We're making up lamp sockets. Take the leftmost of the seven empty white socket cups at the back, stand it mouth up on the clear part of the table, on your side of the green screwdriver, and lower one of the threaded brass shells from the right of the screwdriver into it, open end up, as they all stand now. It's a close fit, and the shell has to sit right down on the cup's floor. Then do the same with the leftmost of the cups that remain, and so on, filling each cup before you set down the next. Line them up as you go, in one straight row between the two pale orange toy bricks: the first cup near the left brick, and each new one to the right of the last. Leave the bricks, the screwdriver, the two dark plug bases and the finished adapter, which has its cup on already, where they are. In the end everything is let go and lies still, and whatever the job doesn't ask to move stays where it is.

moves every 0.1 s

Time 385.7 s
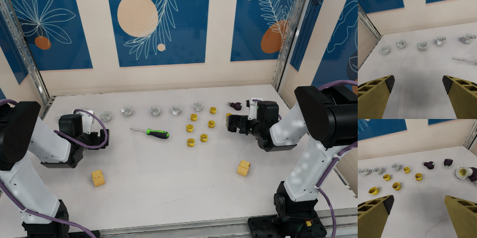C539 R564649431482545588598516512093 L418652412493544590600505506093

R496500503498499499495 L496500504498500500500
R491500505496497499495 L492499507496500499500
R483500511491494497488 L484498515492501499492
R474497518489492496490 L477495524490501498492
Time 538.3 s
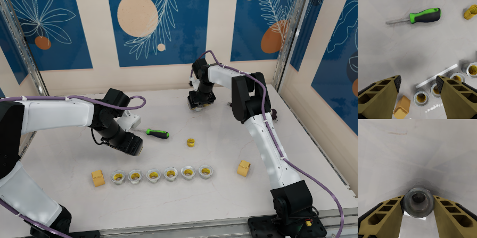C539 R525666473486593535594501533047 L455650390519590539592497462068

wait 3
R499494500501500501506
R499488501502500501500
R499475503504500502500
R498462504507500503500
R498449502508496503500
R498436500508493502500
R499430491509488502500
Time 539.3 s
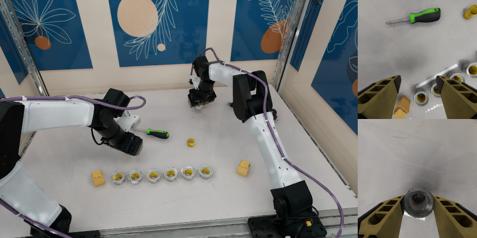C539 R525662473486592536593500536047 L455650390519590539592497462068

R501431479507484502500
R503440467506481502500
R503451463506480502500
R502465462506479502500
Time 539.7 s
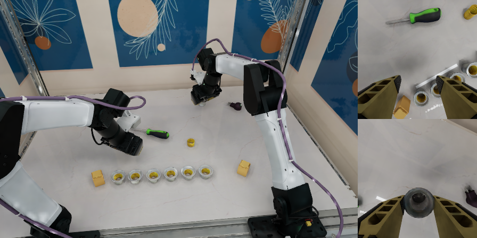C539 R528651461483593532587499550047 L455650390519590539592497462068

R501472465508479503500
R499475467509478504500 L505501502499501500500
R498474469510478505500 L510501504499502500500
R497472471511478506500 L520501509499505500494
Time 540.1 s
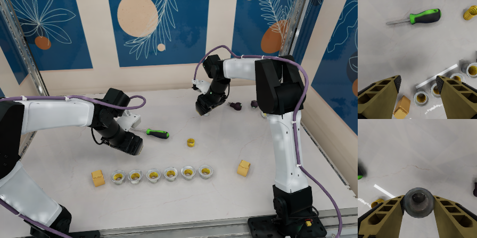C539 R530652448480594527578499563047 L455650390519590539592497462068

R497473471512478506500 L529502514498507501494
R497475469511479506500 L537504516497509502493
R498476468511479505500 L540506515497510502500
R497478468510478505500 L540506514497510502493
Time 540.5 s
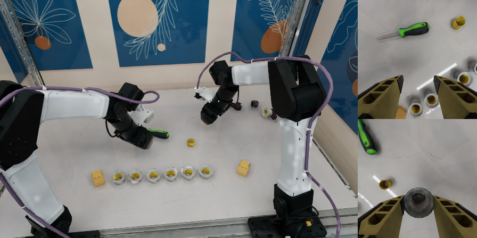C539 R532651433474594524563498578047 L466649397522590537589497454058

R497479467510478505500 L540507513496510503495
R496481465509478506500 L540508513496510503493
R496482463509478506500 L540509513496511503495
R496483463509478506500 L539510511496512504500
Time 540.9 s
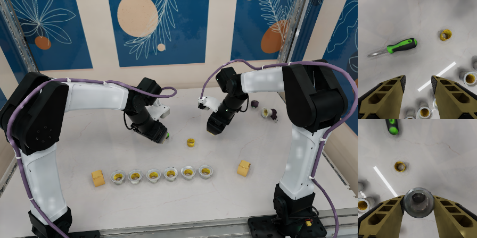C539 R534650420470593521548496588047 L478649403524591534585498448050

R496483463509477506500 L539511511495512504500
R496485463508477506500 L540512510495513504500
R496488461508477506500 L540514509495513504500
R496493460507478505500 L540516507494513504500
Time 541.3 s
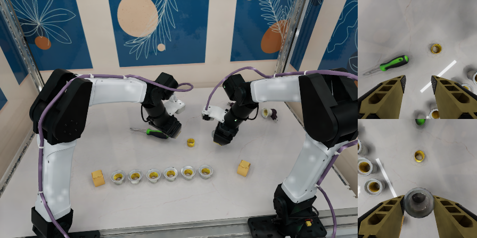C539 R536650408466592518531493595047 L490649410525591532580499440050

R497497459506478505500 L540519505494513504500
R495500462506478505500 L538522504494513504500
R494502467506480506500 L532524501493512504500
R493501474506482506500 L527523499493511504500
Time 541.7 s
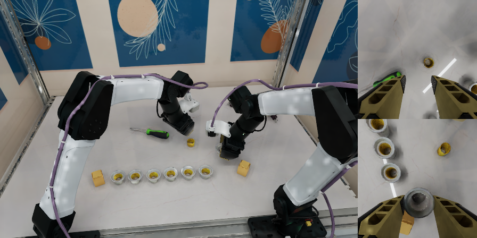C539 R537654396464593512515493599047 L501651416526592529574500433050

R492499481506485507500 L522523496494509504500
R491497486506487507500 L518521494494508503500
R490497489505489507500 L516521493495508503500
R490495491505491507500 L515520493495507503500
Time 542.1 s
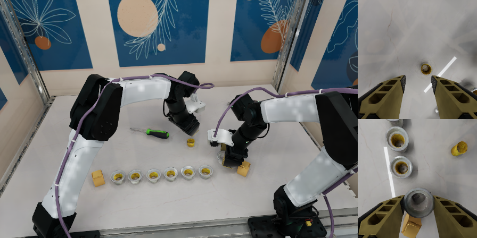C539 R538657391463592510506492600047 L505653417526593526572500430050

R490495492505492507500 L514520493495506503500
R490493494505493507500 L511519492495506502500
R490493495504494507500 L511519492495505502500
R490493495504495506500 L511519493496505502500
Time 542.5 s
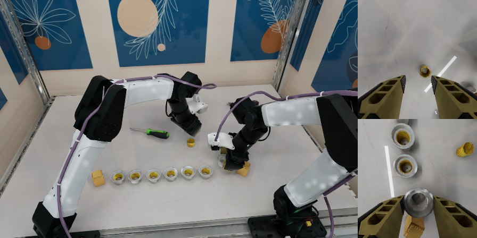C539 R538659389462592509502491600047 L507654418526593525571500429050

R491494493504496506500 L513520494496504502500
R491493494504496506500 L512519493496504502500
R492492497504497506500 L510518492496504502500
R491491500503497506500 L507517491496504502500
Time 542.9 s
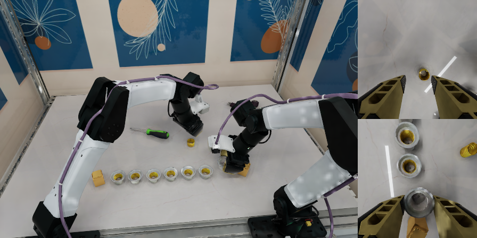C539 R538659387462592509501490600047 L509655419526593525570500429050

R491491500503497506500 L506516491496504502500
R491491500503497506500 L506517492496504502500
R491491500503497506500 L506516492496504502500
R492492499503497505500 L506515492496503502500
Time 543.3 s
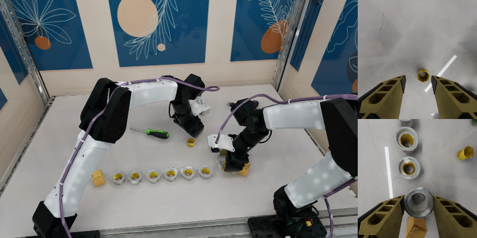C539 R536658387459591511501489599047 L509657418525594523569500428050

R494494499502498504500 L504510493497503501500
R497498499 L502503497
hold
L500498501
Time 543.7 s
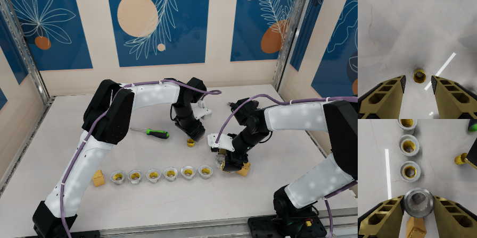C539 R535657387456589511499487599047 L510659416525595520567498426050

L499498502
L499498502
L499499501
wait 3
R501507497496500498500 L498506497499499501500
R502513495493500497500 L497512494498500502500
R502514495493500497500 L496512494497500502500
R503515494492500496500 L495516494497500503500
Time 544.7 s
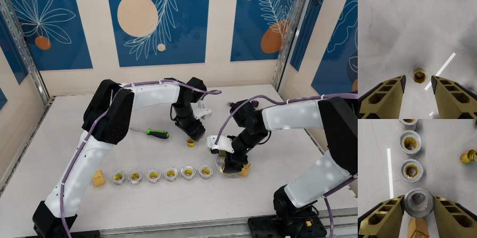C539 R535659386458590508499491600047 L510659416525595520567498426050

R503514494493500497500 L495518494496500503500
R503514494493500497500 L495520494496499504500
R503511495494500497500 L495520494496500504500
R502511495494500497500 L495518494497499503500
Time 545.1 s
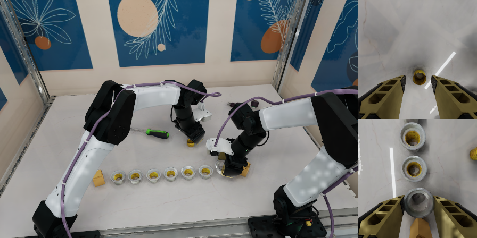C539 R536662385460591503499496600047 L510662416524595519567498426050

R502511495494500497500 L496514495497500503500
R503512494494500497500 L496513495497499502500
R503511495494500498500 L496513495498499502500
R503509495495500498500 L496512495498499502500
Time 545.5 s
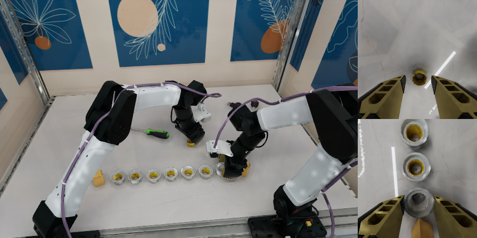C539 R536665384461592500499499600047 L510662415523595518567498426050

R502508495495500498500 L496512495498499502500
R501506496496500498500 L497511496498500502500
R501506496496500498500 L497511496
R501505497497500499500 L497510496
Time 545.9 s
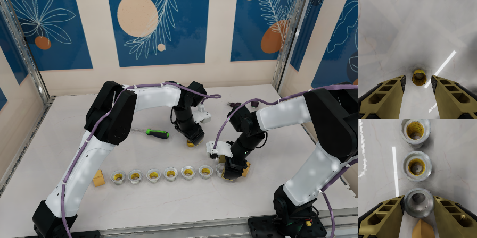C539 R536665384461592499499500600047 L509663415522596517567498426050

R502505497497501499500 L498508497
R501503498 L499505499
R500502498
R500501498 L502499501
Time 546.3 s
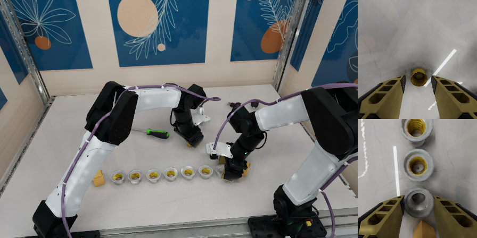C539 R537666383462592498499502600047 L508665414521596516567497426050

L502499502
L501499501
L501499502
L501498502
L501498501
L501499501
L501499501
hold
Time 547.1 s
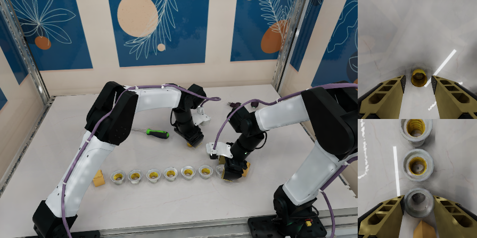C539 R537666383462592498499502600047 L509665414522596516567498426050

hold
hold
R500500500500499500521 L500499500500499500473
R500500500500499500521 L500499500500499500473
R500500500500499500513 L500499500500500500486
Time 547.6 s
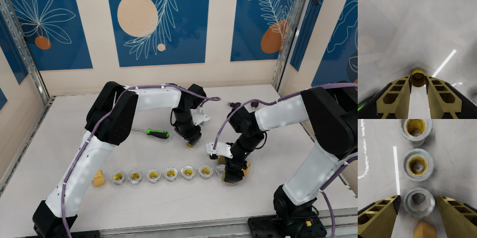C539 R537666383462593497499503600067 L509665414522596516567498426026

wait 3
R499494503503500501500 L500499500500500500506
R498489505505500502500
R498480510508503503500
R498471514511506504500
R504469516509514503500
